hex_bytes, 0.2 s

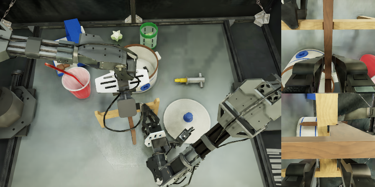R 11 673 276, -22 0 98, 2 -100 1, 34. L -57 649 330, -2 100 8, -98 -1 -22, 12. Camera 778, 0 90 44, 100 0 0

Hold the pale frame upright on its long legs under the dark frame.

800800800800800800FFF7FB7FC7FF800800800FFF
